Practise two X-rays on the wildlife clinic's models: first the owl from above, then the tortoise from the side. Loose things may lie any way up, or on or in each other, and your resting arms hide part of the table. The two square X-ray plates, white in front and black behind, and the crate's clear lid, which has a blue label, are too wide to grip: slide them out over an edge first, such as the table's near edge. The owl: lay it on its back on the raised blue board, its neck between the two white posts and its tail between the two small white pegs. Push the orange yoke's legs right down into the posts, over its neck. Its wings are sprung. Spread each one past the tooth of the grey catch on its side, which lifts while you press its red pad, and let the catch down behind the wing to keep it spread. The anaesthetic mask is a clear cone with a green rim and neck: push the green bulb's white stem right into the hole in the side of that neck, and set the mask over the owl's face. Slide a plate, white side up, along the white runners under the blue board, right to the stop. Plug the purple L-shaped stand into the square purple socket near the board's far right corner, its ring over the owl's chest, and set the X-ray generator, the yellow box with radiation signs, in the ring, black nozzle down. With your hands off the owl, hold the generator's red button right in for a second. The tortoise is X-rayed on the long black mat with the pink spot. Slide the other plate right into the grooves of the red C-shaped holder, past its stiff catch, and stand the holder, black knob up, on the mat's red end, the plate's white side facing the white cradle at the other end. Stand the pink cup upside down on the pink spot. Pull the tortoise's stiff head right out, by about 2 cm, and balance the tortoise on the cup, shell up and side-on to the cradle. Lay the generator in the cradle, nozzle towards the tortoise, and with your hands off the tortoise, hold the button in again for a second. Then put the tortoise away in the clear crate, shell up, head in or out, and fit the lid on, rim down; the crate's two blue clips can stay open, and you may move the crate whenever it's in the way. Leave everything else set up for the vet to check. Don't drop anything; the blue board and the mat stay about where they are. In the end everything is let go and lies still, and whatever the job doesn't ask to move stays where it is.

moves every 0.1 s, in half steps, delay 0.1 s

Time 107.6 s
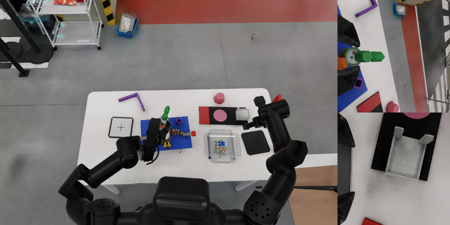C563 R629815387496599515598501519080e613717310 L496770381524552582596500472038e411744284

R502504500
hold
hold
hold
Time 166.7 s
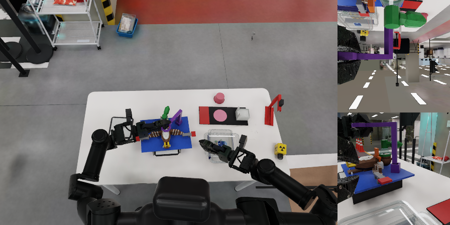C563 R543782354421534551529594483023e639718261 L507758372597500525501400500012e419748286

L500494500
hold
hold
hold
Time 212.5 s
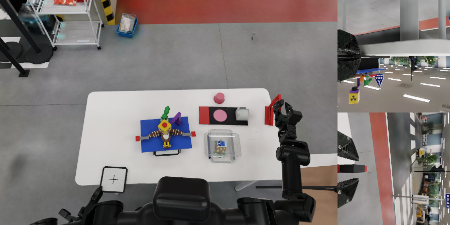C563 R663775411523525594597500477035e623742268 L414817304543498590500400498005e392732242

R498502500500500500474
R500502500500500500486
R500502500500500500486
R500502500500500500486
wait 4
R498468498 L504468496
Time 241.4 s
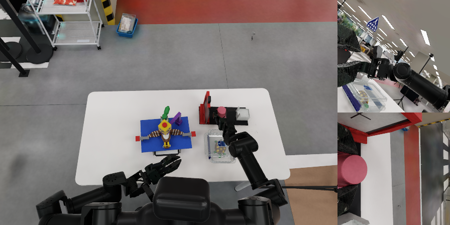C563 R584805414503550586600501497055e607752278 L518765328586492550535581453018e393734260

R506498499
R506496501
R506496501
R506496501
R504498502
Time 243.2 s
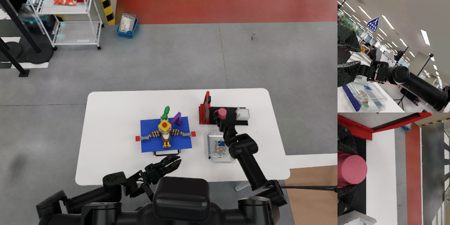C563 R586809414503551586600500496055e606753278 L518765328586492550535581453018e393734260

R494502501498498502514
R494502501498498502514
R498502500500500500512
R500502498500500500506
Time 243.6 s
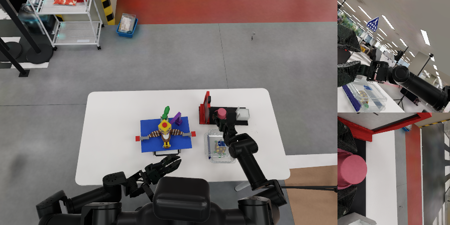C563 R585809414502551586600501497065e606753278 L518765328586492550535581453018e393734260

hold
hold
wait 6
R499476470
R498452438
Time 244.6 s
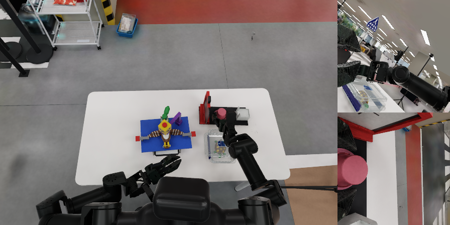C563 R585809412502551586600501497068e607752276 L518765328586492550535581453018e393734260

R512448429504494496500
R520460434505488493500
R525472444505488493500
R529474445507482493466
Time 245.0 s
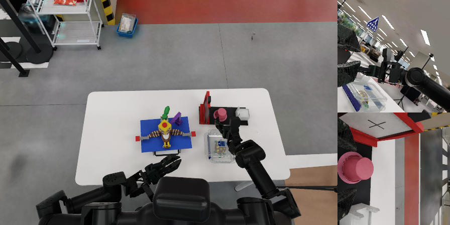C563 R586800400498549587600499502068e617748265 L518765328586492550535581453018e393734260

R535474443509476491466
R543480444509478489473
R541480442509478489490
R541480438509476489500
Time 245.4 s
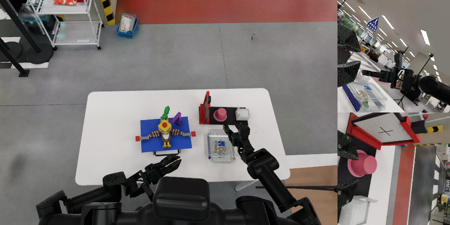C563 R592794389486543589598494518036e628738254 L518765328586492550535581453018e393734260

R539482442507478489500
R539484442507476485500e528444457
R539480440511472483500e524444458
R532488457507484487500
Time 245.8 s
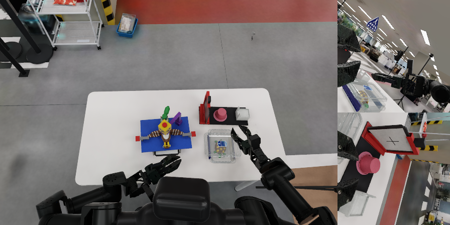C563 R598789378473538588592484535035e635726246 L518765328586492550535581453018e393734260

R530498459507482485500
R524488456510472481500
R534496455510472475500
R529496461512474475500
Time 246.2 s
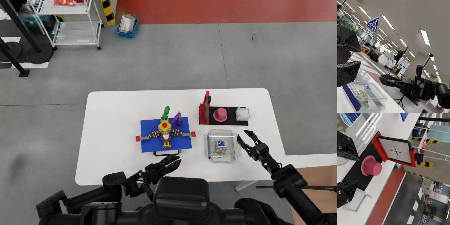C563 R603787369462536585582471549035e638719241 L518765328586492550535581453018e393734260

R521500468512474473500
R520502472512474473500
R516500476512476473500
R514504481511476471500
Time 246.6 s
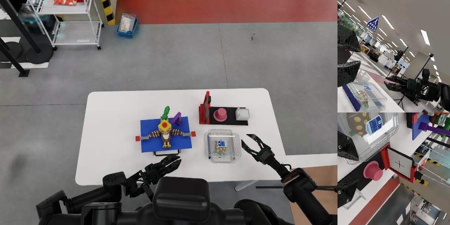C563 R606786362453537580564452560035e639715241 L518765328586492550535581453018e393734260

R509504483511476471500
R509504487511476471500
R507504489511476471500
R507504489511478471500
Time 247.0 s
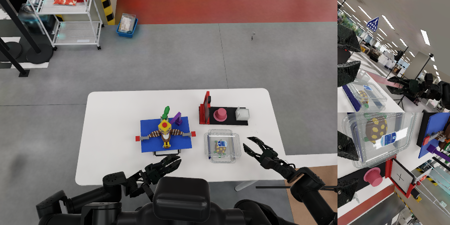C563 R607788358447542574540436566035e640713243 L518765328586492550535581453018e393734260

R507502491514478473500e501498508
R505504489514476473500
R507504491513476471500
R505502491513476471500
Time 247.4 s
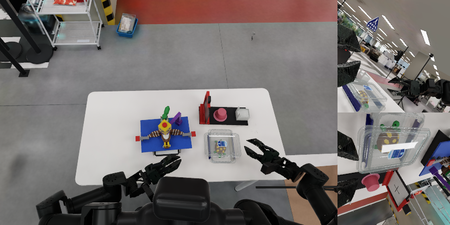C563 R607790355444547568514425564035e641712245 L518765328586492550535581453018e393734260

R505500491513476471500
R505504489511476471500
R503502490512478473500
R501500490512478473500
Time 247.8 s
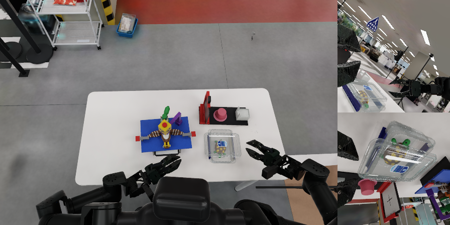C563 R608791353443553563489420559035e641711246 L518765328586492550535581453018e393734260

R499498494509486485500
R499498494509486485500
R501506488510480477500
R500498496509486485500
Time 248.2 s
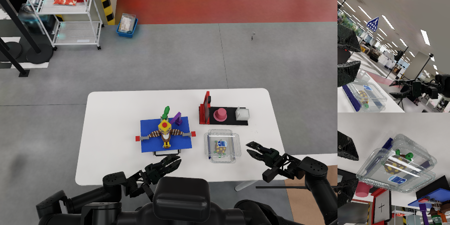C563 R609793350445559558466420550035e642710245 L518765328586492550535581453018e393734260

R498496500504496496500
hold
hold
hold
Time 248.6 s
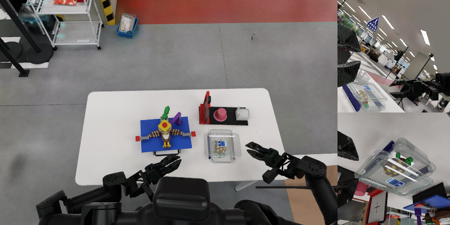C563 R608792350445560558461420546035e642710245 L518765328586492550535581453018e393734260

hold
R500508500511500511500
R498516502524500522500
R500528496524500524500
R500526500524498524500
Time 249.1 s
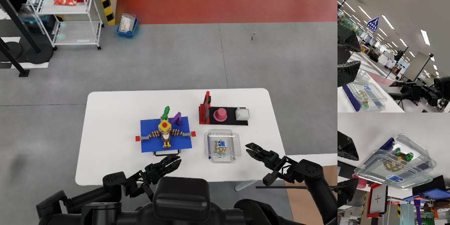C563 R608793350439547564470412536035e641713247 L518765328586492550535581453018e393734260

R500524504526498524500
R501524506528500524500
R497522508528502526500
R495520511527502528500
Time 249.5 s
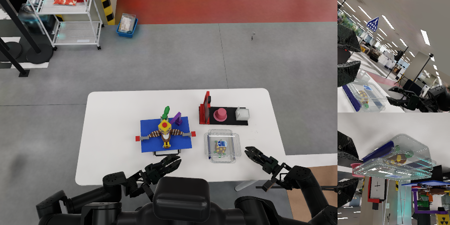C563 R608798350432522570485403517035e637724252 L518765328586492550535581453018e393734260

R486514519522502522500
R480512528515502515500
R480504528511500511500
R488504517507500507500
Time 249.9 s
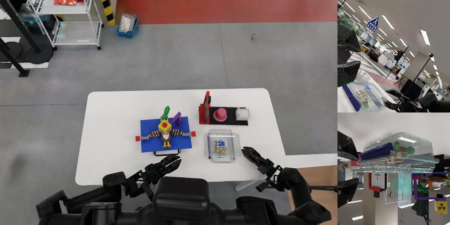C563 R605801353431503572498400503035e629736259 L518765328586492550535581453018e393734260

R489500515
R489500511
R489500511
R489498511
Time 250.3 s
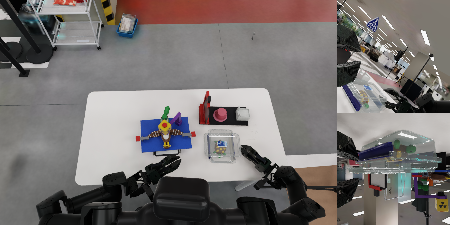C563 R603801355431500572501400501035e627739263 L518765328586492550535581453018e393734260

R489498513
R489498513
R493498509500500500465
R496498504500500500465
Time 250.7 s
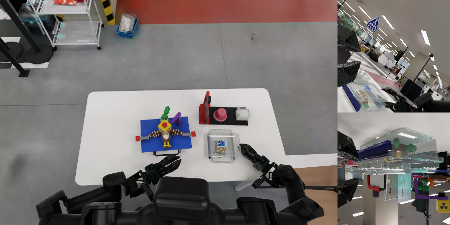C563 R601801357431500572500400501031e626740263 L518765328586492550535581453018e393734260

R500496502500500500474
R500500500500500500490
R500502500500500500490
R500500500500500500490
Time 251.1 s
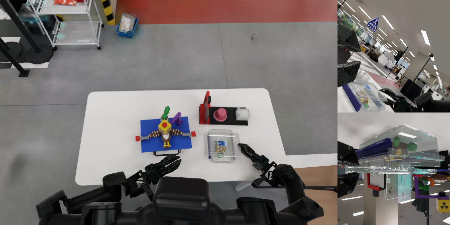C563 R601801358431500572501400501011e626739263 L518765328586492550535581453018e393734260

hold
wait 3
R509470493500502500490
R521440486500506500490
R535450471502520500490
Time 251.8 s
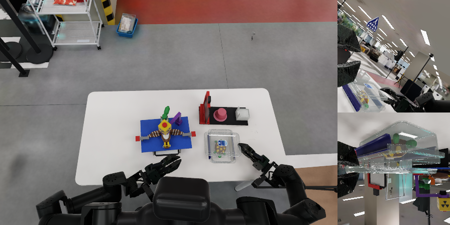C563 R602797358432500573501400501011e628738259 L518765328586492550535581453018e393734260

R538478456502530500490
R533504441498534500490
R533500445498536500490
R533498445500538502490
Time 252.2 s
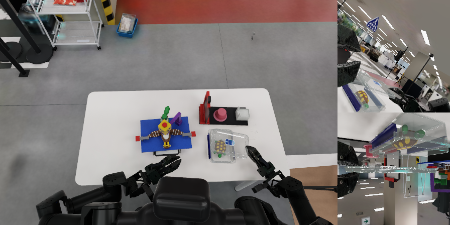C563 R610792351449500586500400500011e631732240 L518765328586492550535581453018e393734260

R535498447502538504490
R535498449500538504490
R536496453500538502490
R536494453502538502490
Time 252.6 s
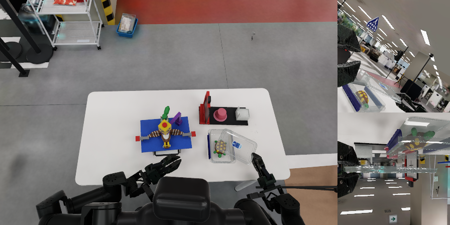C563 R617792341474499597501400499011e625730222 L518765328586492550535581453018e393734260

R536496453502538502490
R538498452502540502490
R538496452502540502490
R536500453502538504490
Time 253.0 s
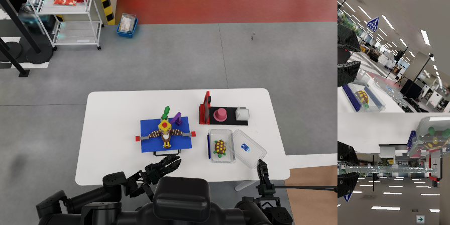C563 R625792332501498600501400498011e613731209 L518765328586492550535581453018e393734260

R536504453502538502490
R536512453502540502490
R532518451502538502490
R530528453502538502490
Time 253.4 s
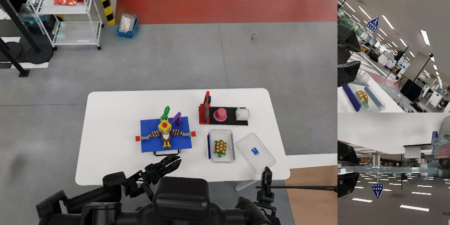C563 R633794322528498596500400497011e600734201 L518765328586492550535581453018e393734260

R532534453504538502490
R528540455504536502490e469530511
R525540462502530502490e487522515
R512534475500520502490
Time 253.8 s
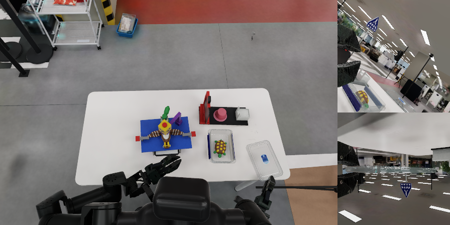C563 R640801312552496585500400496011e590740201 L518765328586492550535581453018e393734260

R509518487502512502490
R509514487502512500490e509508511
R511514485502512500490e515508515
R503516492500508500490
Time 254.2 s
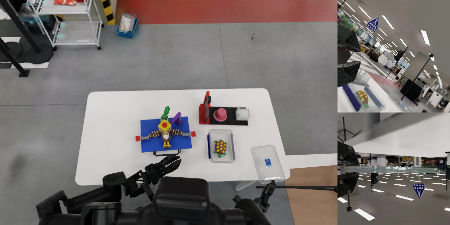C563 R643806308561496579500400495011e589743203 L518765328586492550535581453018e393734260

R505514491500508500490
R507510491500508500490
R507510491502508500490e517504512
R507510491502508500490e521504514
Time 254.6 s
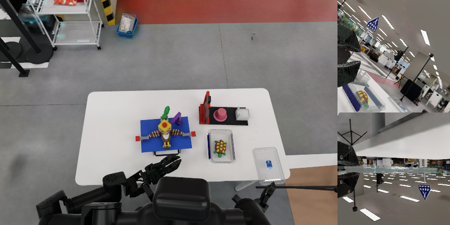C563 R644809306566497575500400495011e589744204 L518765328586492550535581453018e393734260

R502508500500504500490
R502506498500504500490
hold
Re509500505
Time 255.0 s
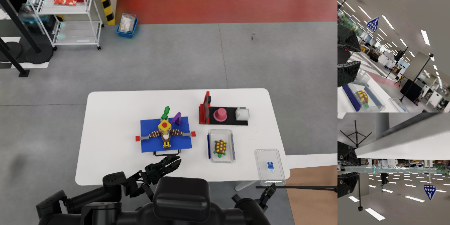C563 R645810305569497573500400495011e591745206 L518765328586492550535581453018e393734260

Re511500505
R498496504
R500496504
R500496502
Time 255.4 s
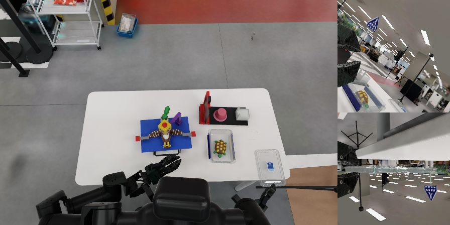C563 R645811304569497572500400496011e592745206 L518765328586492550535581453018e393734260

hold
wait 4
R500512500498502500490
R500522500496502500490
R500524500494500501490
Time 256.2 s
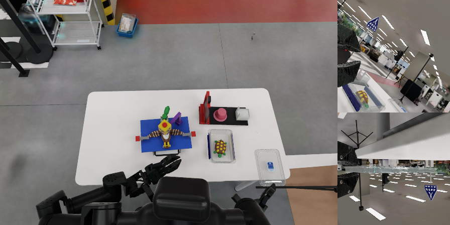C563 R645811305569497572500400496011e593745207 L518765328586492550535581453018e393734260

R500522498e515502513
R500520498496500500490e517502512
R498514502
R498514500
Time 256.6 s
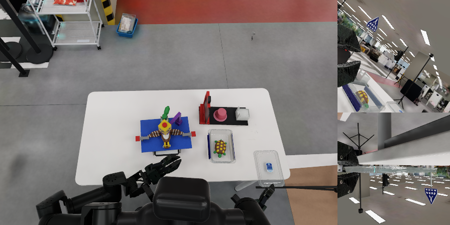C563 R645815305569499572500400498011e594746209 L518765328586492550535581453018e393734260

R500516500498500500490
R498514500
R498508500498500500518
R498504498500500500518e511500505
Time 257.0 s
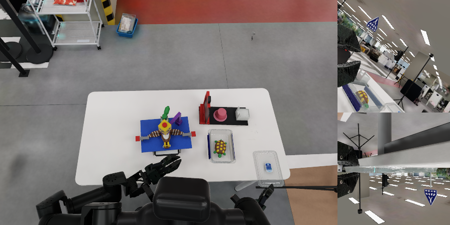C563 R645817305569499572500400499011e594747210 L518765328586492550535581453018e393734260

R498504498500500500516e511498505
R498502502498500500507
hold
hold
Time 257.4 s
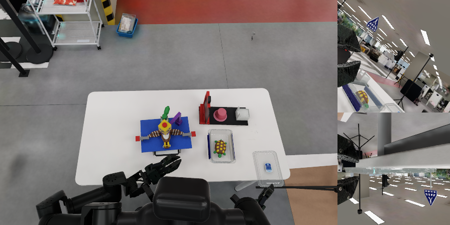C563 R645817305569500572500400500027e595747211 L518765328586492550535581453018e393734260

hold
hold
hold
hold
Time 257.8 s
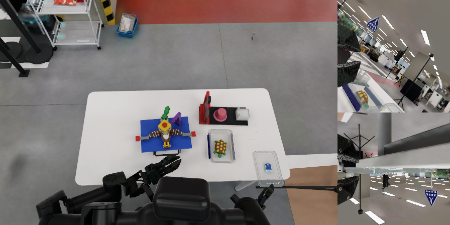C563 R645817305570500572500400500027e595747210 L518765328586492550535581453018e393734260

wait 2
R480498480500498502500
R458494458500498504500
R453498452
R463490467500500520500
R470480481501500536500e522442456
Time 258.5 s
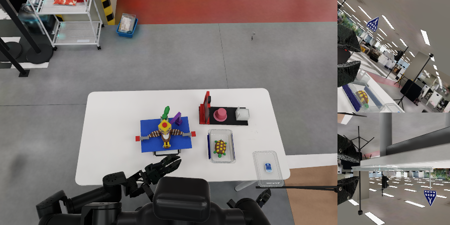C563 R638817298569503572504400500027e594743205 L518765328586492550535581453018e393734260

R475470486504500540500e532432455
R477468490501500538500
R479468490501500538500
R479468488501500538500
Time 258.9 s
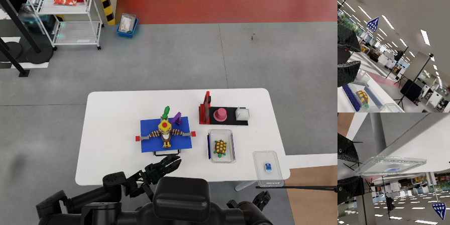C563 R633812295566521572532405499027e598731197 L518765328586492550535581453018e393734260

R481468488501500538500
R481468490501500538500
R481468490501500538500
R481468490503500538500
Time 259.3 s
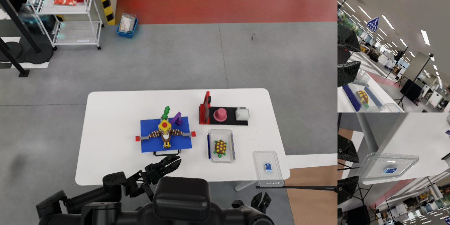C563 R628807293558539572558419498027e601717191 L518765328586492550535581453018e393734260

R481468490501500538500
R481468490499500538500
R480466496499502536500
R480470496499502536500
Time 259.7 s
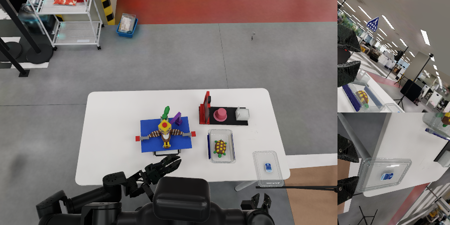C563 R622802291544554572579439497027e602702187 L518765328586492550535581453018e393734260

R474470504499502536500
R475472508495504537500
R466474521493504537500
R463476530491502535500
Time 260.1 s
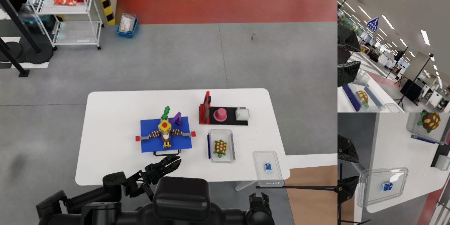C563 R616798292529567569593464496027e603693187 L518765328586492550535581453018e393734260

R458482546488502527500e538514521
R457486560486500521500e557548535
R458486566489498517500
R466488569491498511500
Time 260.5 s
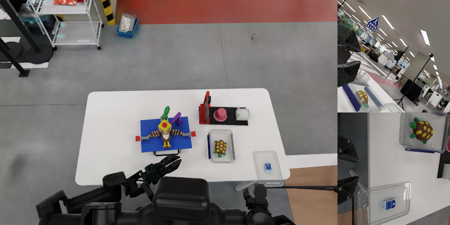C563 R607797298516579559599484495027e610697192 L518765328586492550535581453018e393734260

R464496572487500511500
R463494582487498511500
R480490566494498505500
R480494564494498505500
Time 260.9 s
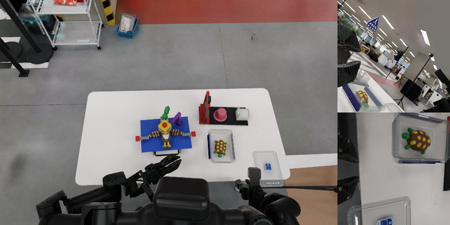C563 R599797309509586549600492496027e622715207 L518765328586492550535581453018e393734260

R465506557485500511500e565534619
R465502574485500511500
R479500556490500505500
R477502552490498505500
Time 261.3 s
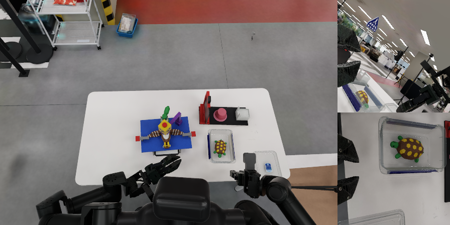C563 R592798320503591541600499496027e633721228 L518765328586492550535581453018e393734260

R465508555485500509500
R468506565485500509500
R478502550488500505500
R484500544490500503500
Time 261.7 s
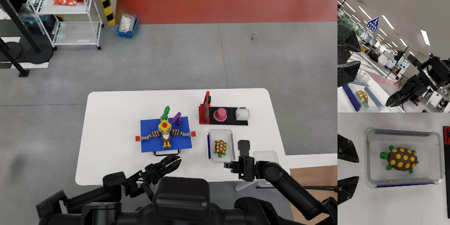C563 R585799329496595531600506495027e640717250 L518765328586492550535581453018e393734260

R481502538490500505500
R486500539494502505500
R483500534494502505500
R482500528494502505500
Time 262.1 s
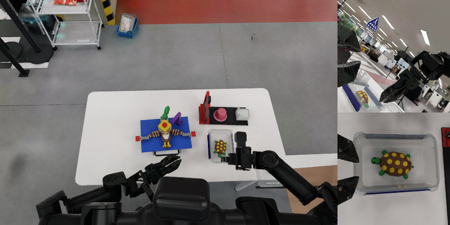C563 R582800335493597524599508494027e639718261 L518765328586492550535581453018e393734260

R486498525496500504500
R488500521498500504500
R490500519498502504500
R489500515
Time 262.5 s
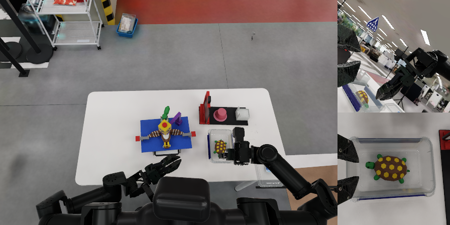C563 R580800339492597521599510494027e637723265 L518765328586492550535581453018e393734260

R489500515496500504500
R491500511
R497500510
R498500504
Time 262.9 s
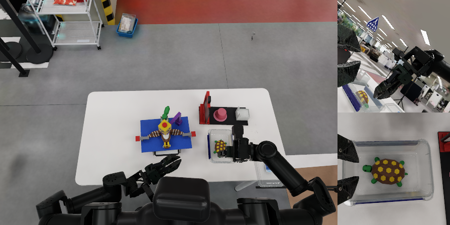C563 R578800341489598519599512493027e635725268 L518765328586492550535581453018e393734260

hold
hold
R495522509500504500500
R493540511500506500500
R491536507
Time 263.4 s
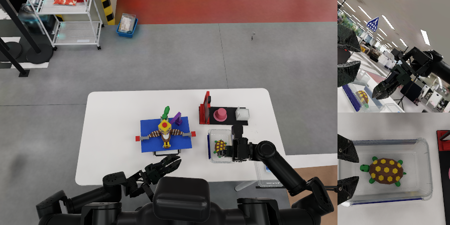C563 R578803342490598519599512492027e634727269 L518765328586492550535581453018e393734260

R493530507
R495528507
R494524505
R494520505
